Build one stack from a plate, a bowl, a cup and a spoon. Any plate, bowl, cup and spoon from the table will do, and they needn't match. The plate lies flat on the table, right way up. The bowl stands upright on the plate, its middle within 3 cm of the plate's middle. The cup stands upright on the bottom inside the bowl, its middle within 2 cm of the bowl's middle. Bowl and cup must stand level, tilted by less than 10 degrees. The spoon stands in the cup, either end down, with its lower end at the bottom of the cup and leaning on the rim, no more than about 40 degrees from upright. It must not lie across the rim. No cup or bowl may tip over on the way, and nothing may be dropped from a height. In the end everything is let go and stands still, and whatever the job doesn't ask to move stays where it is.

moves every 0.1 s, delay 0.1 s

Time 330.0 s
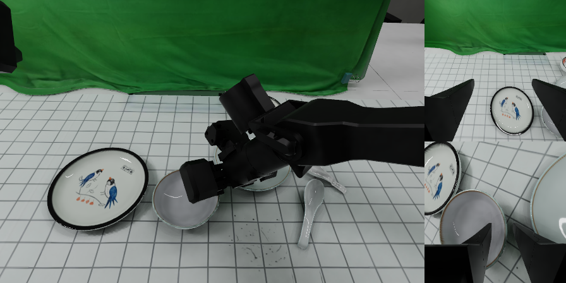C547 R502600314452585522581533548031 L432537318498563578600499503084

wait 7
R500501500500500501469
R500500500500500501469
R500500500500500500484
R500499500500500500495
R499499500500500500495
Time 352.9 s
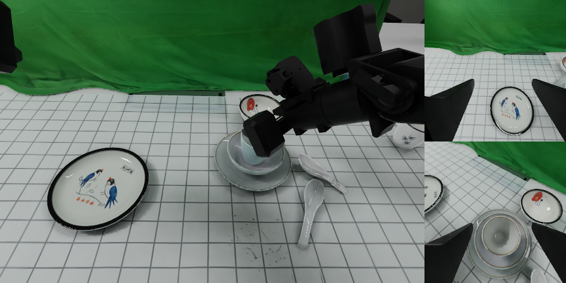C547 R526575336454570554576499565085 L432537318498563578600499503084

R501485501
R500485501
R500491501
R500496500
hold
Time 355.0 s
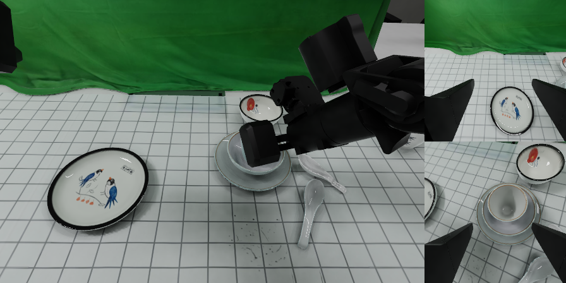C547 R530582321472585545594515530085 L432537318498563578600499503084

R514522470487523497500
R516520470489523496500
R518518470491522496500
R518516472492521495500
R519514474494521495500
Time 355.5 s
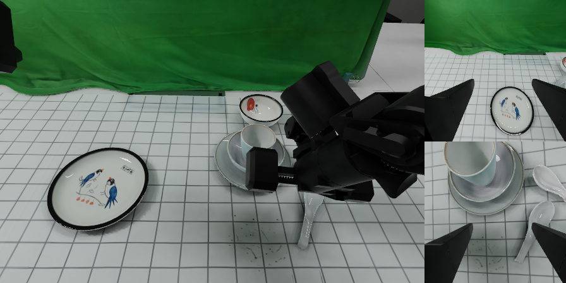C547 R538591306494593536599510489085 L432537318498563578600499503084

R518512476496519495500
R516509479497517495500
R514508482498514495500
R513505486499511496500
R510504490500508497500
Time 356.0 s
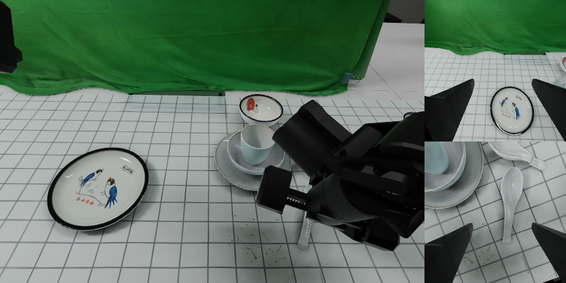C547 R545595297512594531593501462085 L432537318498563578600499503084

R505502494500505499500
R503501497
hold
hold
hold
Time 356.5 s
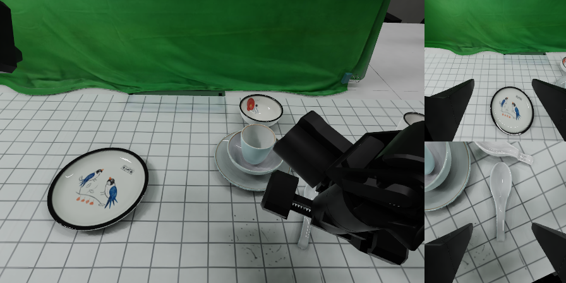C547 R547596295514594531591500458085 L432537318498563578600499503084

hold
R500504500500500499460
R499507500500500500460
R500508500500500500467
R500508500500500500488
R500507500500500500506
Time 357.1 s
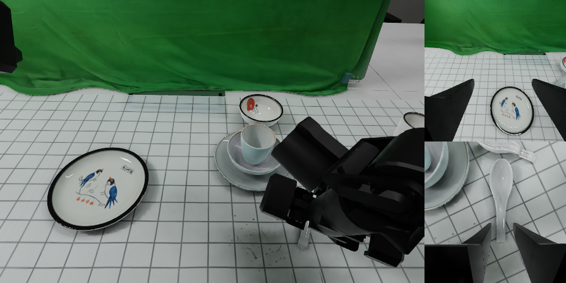C547 R546598295514594531591500458038 L432537318498563578600499503084

R501507500
R500506500
R500506501
R500505500
R500505500
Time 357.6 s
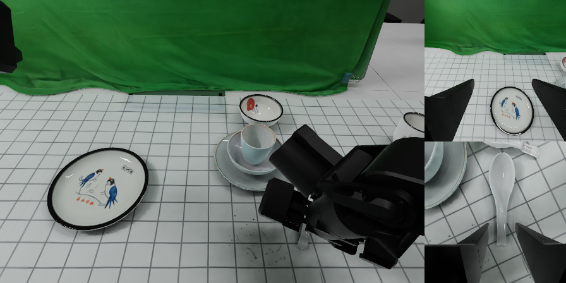C547 R547601295514594531591500458037 L432537318498563578600499503084

R500505500
R500506500
R501504500
R501503500
R500504501
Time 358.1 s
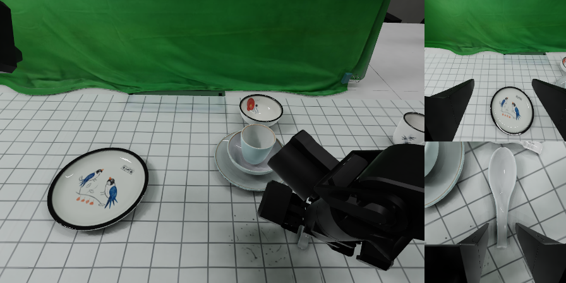C547 R547603295514594531591500458037 L432537318498563578600499503084

R500506500
R500506500
R501505500
R500503500
hold
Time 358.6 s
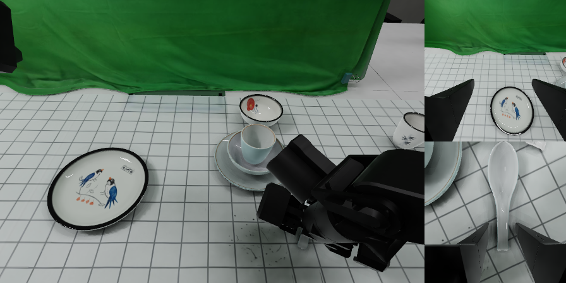C547 R547605296514594531591500458037 L432537318498563578600499503084

hold
hold
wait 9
R500500500500500499462
R500500500500500499462
R501500501500501500478
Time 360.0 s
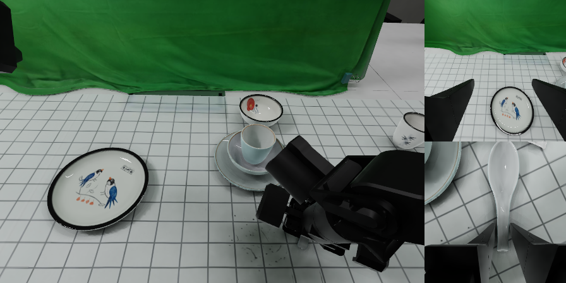C547 R546605295515594531591499459013 L432537318498563578600499503084

R501500500500500500488
R501500500500500500488
R500500500500500500488
R500494500
R500489500
